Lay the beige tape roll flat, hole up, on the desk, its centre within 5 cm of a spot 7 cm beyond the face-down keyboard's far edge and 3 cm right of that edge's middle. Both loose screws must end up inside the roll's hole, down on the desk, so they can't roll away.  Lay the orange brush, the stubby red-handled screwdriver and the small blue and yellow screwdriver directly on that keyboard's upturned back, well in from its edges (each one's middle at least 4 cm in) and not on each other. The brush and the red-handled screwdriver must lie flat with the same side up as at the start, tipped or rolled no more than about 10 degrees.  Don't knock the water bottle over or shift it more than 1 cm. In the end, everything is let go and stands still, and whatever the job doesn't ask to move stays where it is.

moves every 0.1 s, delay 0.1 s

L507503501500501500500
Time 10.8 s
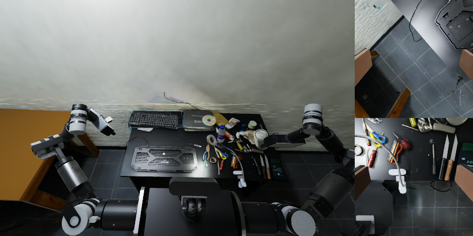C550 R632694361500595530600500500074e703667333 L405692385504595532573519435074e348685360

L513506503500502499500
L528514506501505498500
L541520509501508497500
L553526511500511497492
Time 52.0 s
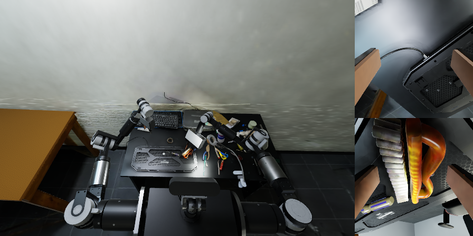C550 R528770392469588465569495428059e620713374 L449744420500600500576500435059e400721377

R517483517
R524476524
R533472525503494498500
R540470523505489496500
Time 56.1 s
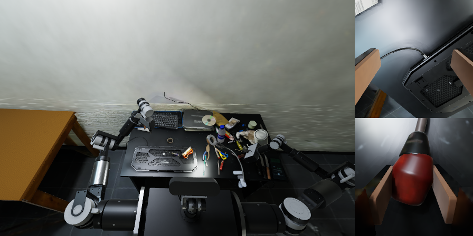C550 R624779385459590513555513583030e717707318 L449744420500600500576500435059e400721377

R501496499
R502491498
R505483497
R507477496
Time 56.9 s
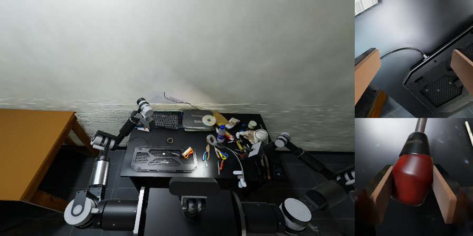C550 R627769383459590513554513583030e719703315 L449744420500600500576500435059e400721377

hold
hold
R502493498
R503487496
R502471492498500499490
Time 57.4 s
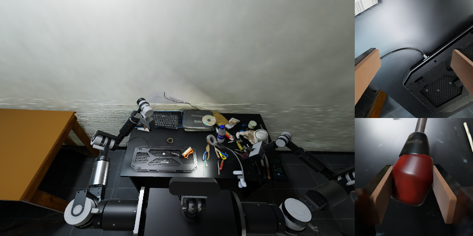C550 R627767382459590513555513583030e719702315 L449744420500600500576500435059e400721377

R501458488496500499490
R495448484495500498490
R491444480493501497490
R480452480493500496490
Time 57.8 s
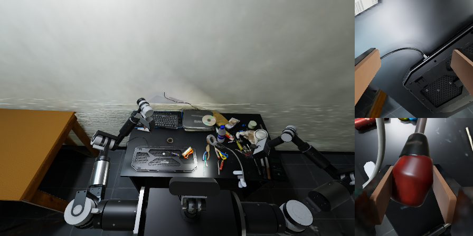C550 R625744373463593503556520580030e715694322 L449744420500600500576500435059e400721377

R472462480494499496490
R459472478493499495490e472477541
R448481475493499494490e462476549
R439491476495499495490
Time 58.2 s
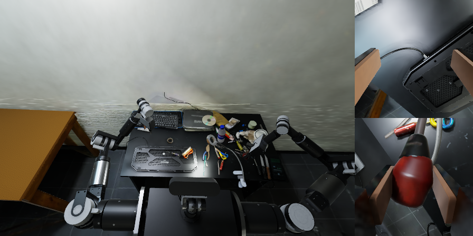C550 R605733363470595493558524578030e702687339 L449744420500600500576500435059e400721377

R434500478497500496490
R433509481500502497490
R432515484502503498490
R433519487504504500490
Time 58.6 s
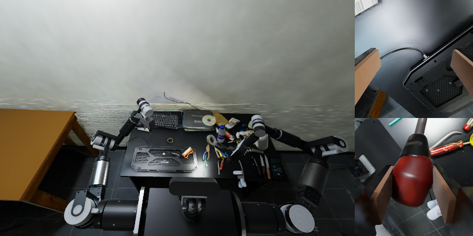C550 R576738356472596495563522575030e679682358 L449744420500600500576500435059e400721377

R434522490506505501490
R437526495508505502490
R438528498510506503490e439494521
R439530501511506505490e439496516
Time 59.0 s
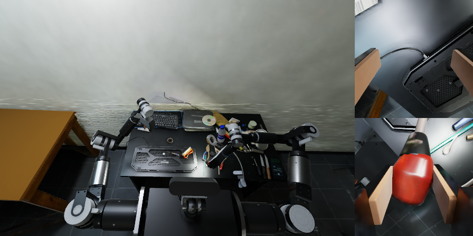C550 R548749355468594511570515570030e653681370 L449744420500600500576500435059e400721377

R441532506513506506490
R447535510511505505490
R451537514510503504490
R464534516505502502490
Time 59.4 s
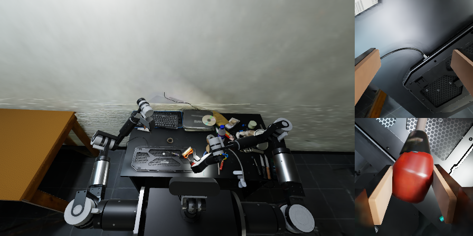C550 R528762361463589528574509567030e634684374 L449744420500600500576500435059e400721377

R476529515
R486521513
R491514508
R495508505500500500519
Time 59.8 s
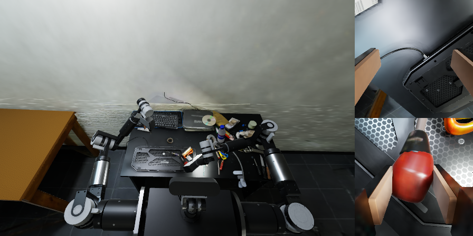C550 R520771366463588529574509567033e626692375 L449744420500600500576500435059e400721377

R497505503500500500519
R498503502500500500512
R500501500
Re500495500
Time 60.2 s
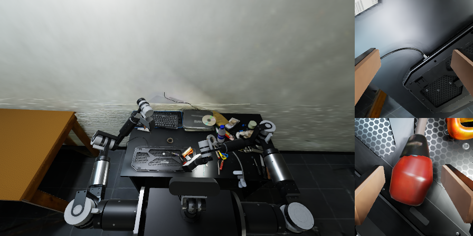C550 R520772367463588529574509567049e625693375 L449744420500600500576500435059e400721377

hold
hold
hold
hold
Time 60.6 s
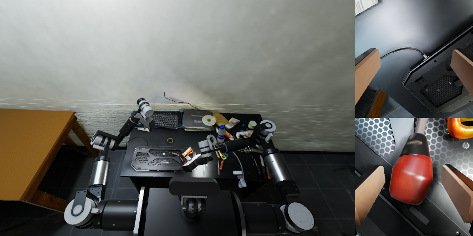C550 R520772367463588529574509567049e625691375 L449744420500600500576500435059e400721377

R500494500
R500487500
R500476499
R501469498
R506474492
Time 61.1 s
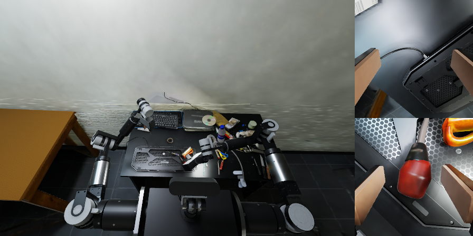C550 R520763366463589529574509567049e626686375 L449744420500600500576500435059e400721377

R509482486
R511479482501499500509
R513473479501499500509
R510478485500500500505
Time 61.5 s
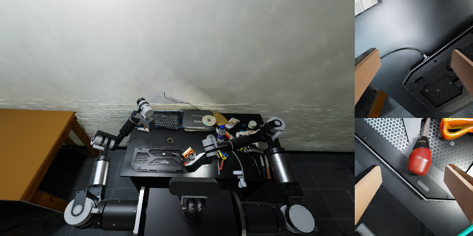C550 R525754359463588529573509567057e628679373 L449744420500600500576500435059e400721377

R505485492
R502493496
R501498499e501492498
Re501494498
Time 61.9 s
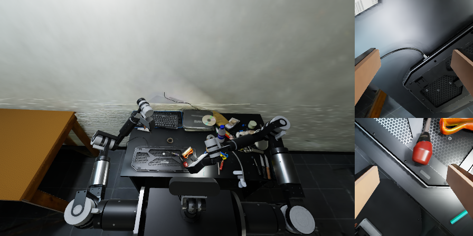C550 R526750356463588529573509567059e628675373 L449744420500600500576500435059e400721377

hold
hold
hold
hold
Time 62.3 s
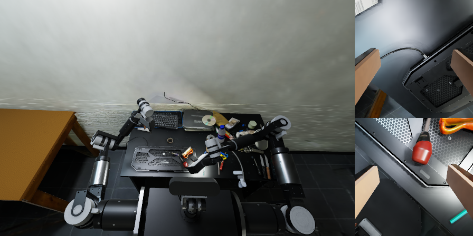C550 R526750356463588529574509567059e629674372 L449744420500600500576500435059e400721377

hold
hold
hold
hold
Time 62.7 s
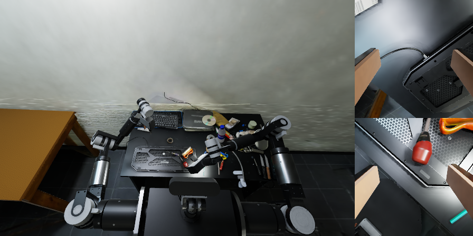C550 R526750356463588529574509567059e629674372 L449744420500600500576500435059e400721377

hold
hold
hold
hold
